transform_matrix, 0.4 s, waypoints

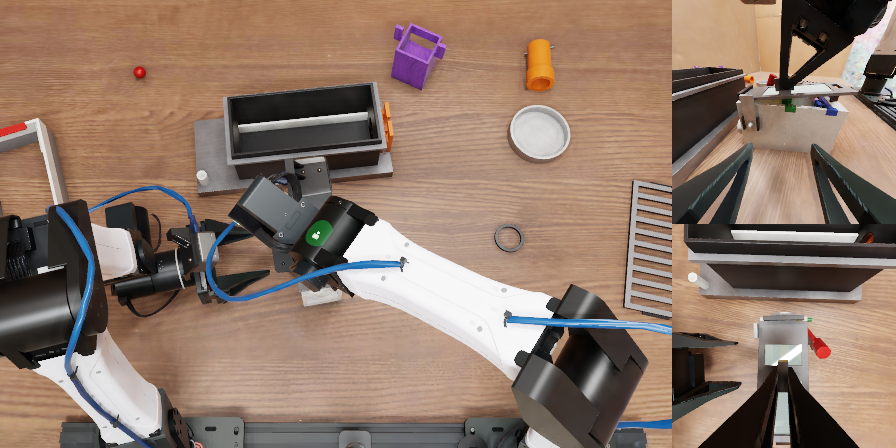R 273 61 112, 38 7 -92, 16 -99 -1, 10. L 258 140 58, 23 -97 -9, -97 -23 3, 60. Camera 28 35 895, 31 -1 -95, 0 -100 1
right matrix: 0.911 0.158 0.381 0.273 0.143 -0.987 0.068 0.061 0.387 -0.007 -0.922 0.112; gripper: 0.010
left matrix: 0.051 -0.972 0.231 0.258 -0.078 -0.235 -0.969 0.140 0.996 0.031 -0.088 0.058; gripper: 0.060

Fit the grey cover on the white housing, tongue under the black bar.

right matrix: 0.914 0.146 0.378 0.272 0.135 -0.989 0.056 0.058 0.383 0.000 -0.924 0.108; gripper: 0.000
left matrix: 0.047 -0.971 0.233 0.258 -0.081 -0.236 -0.968 0.140 0.996 0.027 -0.090 0.058; gripper: 0.059
